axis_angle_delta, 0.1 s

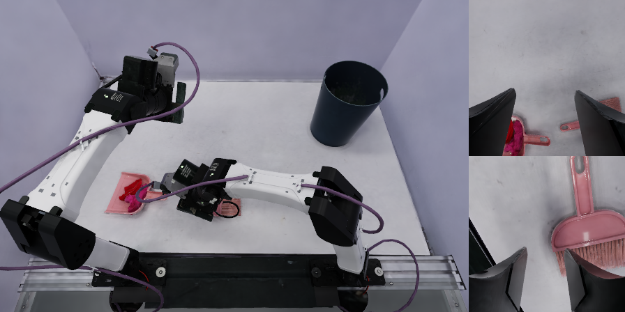R 166 96 72, 8 35 -93, 96 -27 -1, 44. L 381 190 262, 72 -17 -67, -23 -97 0, 68. Camera -110 11 845, 51 0 -86, 0 -100 0

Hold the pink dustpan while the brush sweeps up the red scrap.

right position: 0.0 -2.5 4.4; rotation: 0.85 -0.32 -0.42 9.4; gripper: 4.5
left gripper: 6.9
